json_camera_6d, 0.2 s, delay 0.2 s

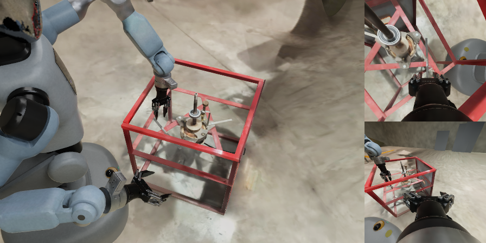R -66 214 1003, 65 -3 76, 62 60 -51, 104. L -110 -23 1448, -9 79 61, -79 31 -53, 45. Camera 1469, 0 -65 -76
{"right": {"position": [-0.066, 0.214, 1.003], "rotation": [0.438, -0.800, -0.409, 0.618, 0.599, -0.509], "gripper": 0.104}, "left": {"position": [-0.110, -0.023, 1.448], "rotation": [0.604, 0.530, -0.595, -0.791, 0.313, -0.525], "gripper": 0.045}}

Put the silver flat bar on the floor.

{"right": {"position": [-0.066, 0.214, 1.003], "rotation": [0.438, -0.800, -0.409, 0.618, 0.599, -0.509], "gripper": 0.104}, "left": {"position": [-0.111, -0.004, 1.461], "rotation": [0.605, 0.528, -0.597, -0.791, 0.313, -0.525], "gripper": 0.044}}
